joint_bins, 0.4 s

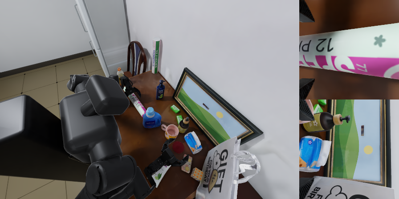R joints 47 -8 -6 -147 -10 22 2, 373 -232 190, 95 12 -28, 12 -99 -1, 108. L joints 31 50 14 -120 163 -11 71, 286 335 34, 14 -38 -91, 99 8 12, 107. Camera 89 -313 949, 29 53 -80, 88 -47 0

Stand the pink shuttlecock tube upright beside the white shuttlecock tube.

128 128 128 128 128 128 128 255 124 126 120 132 124 129 124 129
